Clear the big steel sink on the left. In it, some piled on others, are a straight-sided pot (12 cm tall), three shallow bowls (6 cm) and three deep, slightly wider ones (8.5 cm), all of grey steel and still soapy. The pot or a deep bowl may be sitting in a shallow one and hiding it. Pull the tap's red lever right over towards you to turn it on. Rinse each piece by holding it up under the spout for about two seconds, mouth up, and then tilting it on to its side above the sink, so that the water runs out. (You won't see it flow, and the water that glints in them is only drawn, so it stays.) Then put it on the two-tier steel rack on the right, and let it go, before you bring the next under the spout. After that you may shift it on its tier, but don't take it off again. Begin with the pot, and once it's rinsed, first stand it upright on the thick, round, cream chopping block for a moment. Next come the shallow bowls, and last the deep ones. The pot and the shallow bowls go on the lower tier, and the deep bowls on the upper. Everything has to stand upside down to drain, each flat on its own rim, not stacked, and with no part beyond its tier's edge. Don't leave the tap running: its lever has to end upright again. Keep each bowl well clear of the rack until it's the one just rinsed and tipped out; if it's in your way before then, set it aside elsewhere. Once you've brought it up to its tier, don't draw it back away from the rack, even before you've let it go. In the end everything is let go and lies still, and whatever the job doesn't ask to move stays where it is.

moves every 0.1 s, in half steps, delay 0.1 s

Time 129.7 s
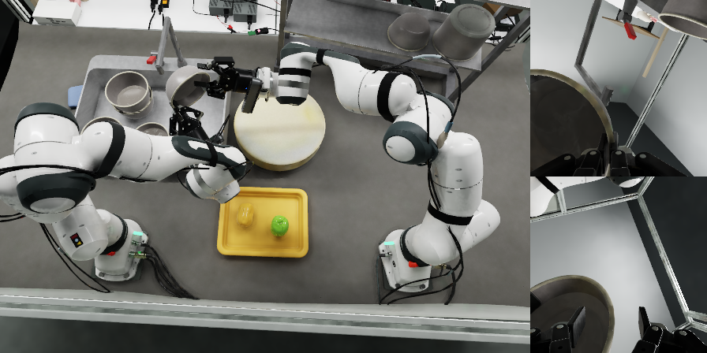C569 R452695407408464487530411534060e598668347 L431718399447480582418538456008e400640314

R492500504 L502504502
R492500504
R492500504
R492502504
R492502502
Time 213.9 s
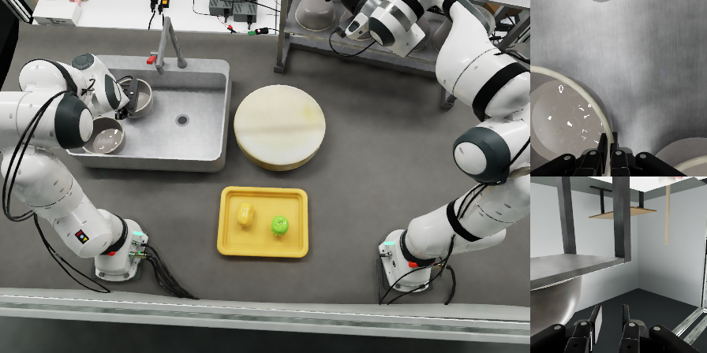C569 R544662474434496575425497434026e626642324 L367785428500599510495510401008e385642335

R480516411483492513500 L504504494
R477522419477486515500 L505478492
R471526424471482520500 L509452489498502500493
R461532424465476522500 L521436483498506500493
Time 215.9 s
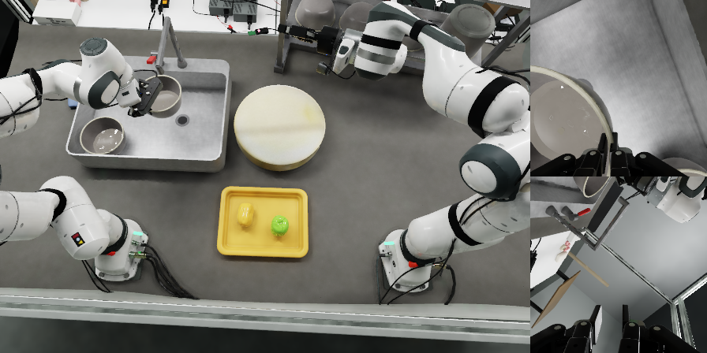C569 R514682438406505534475423441026e625639317 L401753411507600507459509409008e353637305

R461532448465476520500 L532418494505510510493
R469526454471480516500 L524434497505506510493
R465530452469478518500 L512456501503502510493
R461530446465476520500 L500476506503500510493
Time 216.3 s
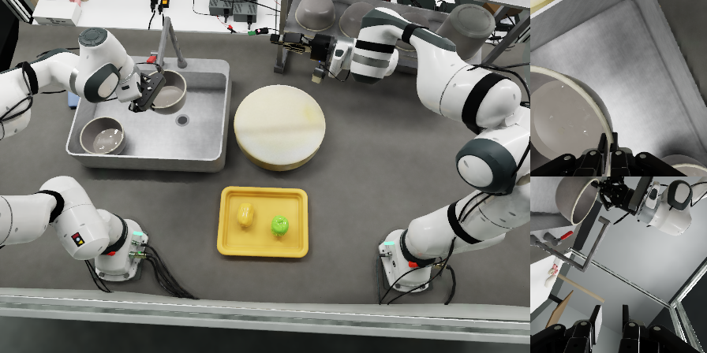C569 R508686432403501524487413452026e624640320 L406743409508599507453510412008e350638302

R454534441461472522500 L492490506503498510493
R450538439459472525500 L492492506503498510493
R450540439457472525500 L493492508503498510493
R450540439457472525500 L493492508503498510493
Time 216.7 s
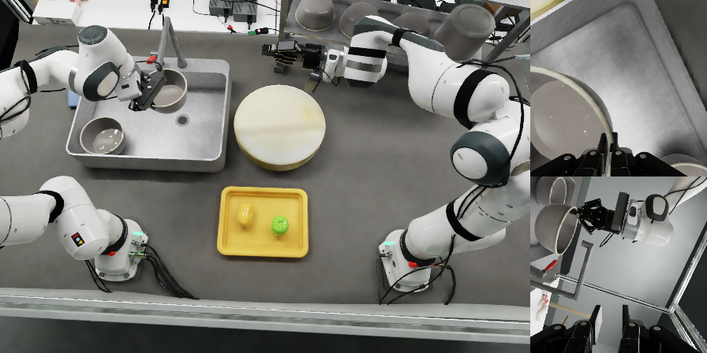C569 R501690425401495512501405469026e623643325 L407741409508599507453510412008e349638301

R450536441456472527500 L493492508503498510493
R449532445456472527500 L493492508503498510493
R449528447456474527500 L493492508503498510493
R449526453458474527500 L494494506502496508493
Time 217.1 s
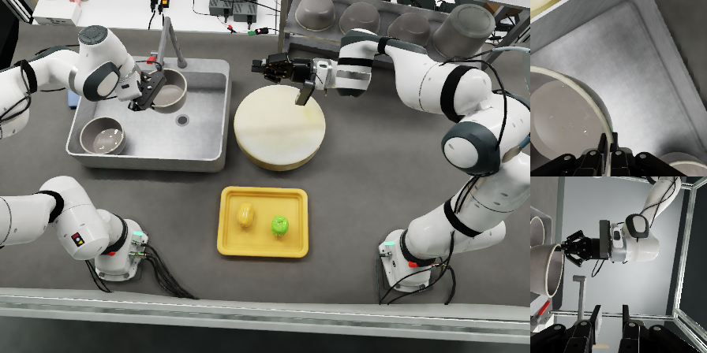C569 R494697416401485499515401491026e621647333 L406741409507600507453510412008e349638301

R462514470469482522500 L498494506502496506493
R466510476471484522500 L500498504
R471506480473486520500
R471504480475488520500
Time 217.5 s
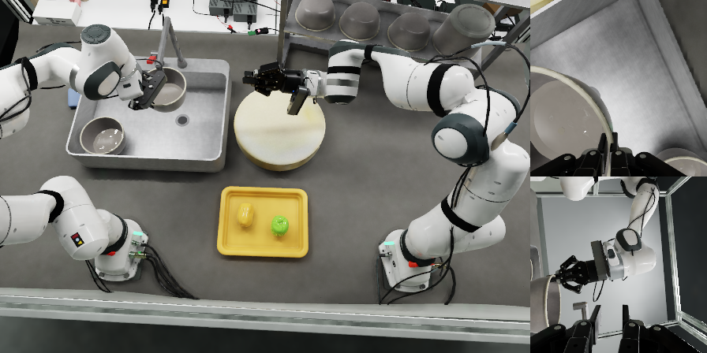C569 R488702409403476492523403509026e619652340 L406740410504600508454510412008e349638301

R477502483481490515500
R479502487483492515500
R483500489483494513500
R485498491485494513500
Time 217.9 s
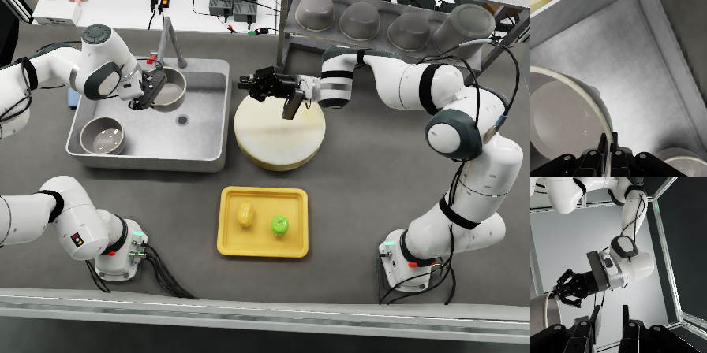C569 R484704406405471488527406519026e618655344 L406740410504600509454510412008e349638301

R485498491485494513500
R485498491485496513500
R485500491485496513500
R488498493487496511500
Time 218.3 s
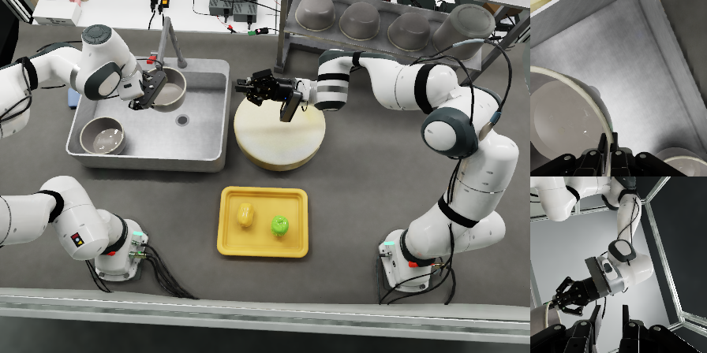C569 R482705404406467487529408526026e617657346 L406740410504600509454509412008e349638301

R492496497491498511500
R494492502493500508500
R498492502494502506500
R498490502496502506500
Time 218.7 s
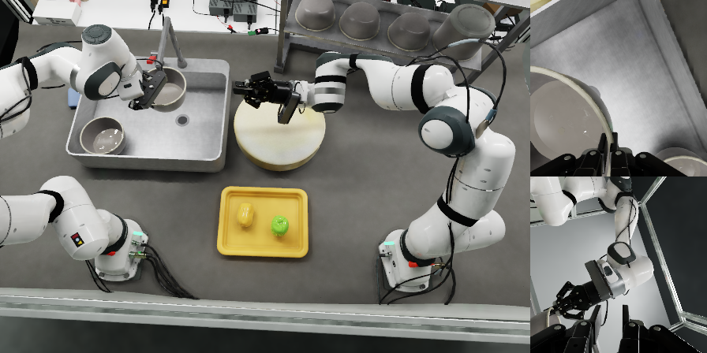C569 R481706404407465486530409529026e616659347 L406740410504600509454509412008e349638301

R498490502496502506500
R498490500496502506500
R500492500496502506500
R500492500496502506500
R500494500496502506500
R500494500496502506500
R500494500496502506500
R500494500496502506500
R500494500496502506500
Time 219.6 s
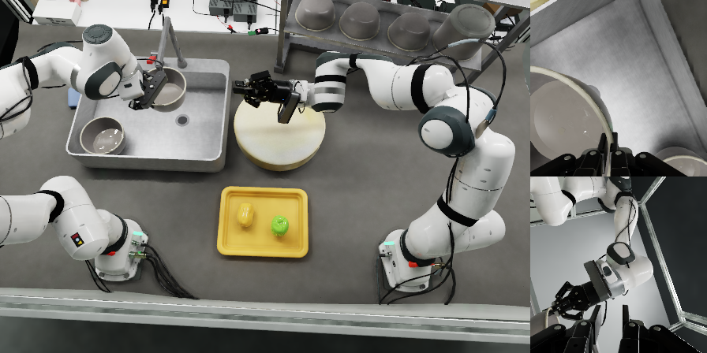C569 R481705404407465486530409529026e616659348 L406741410503600509454509412008e350638302

R500494502496502506500
R500496502496502504500
hold
R502500504
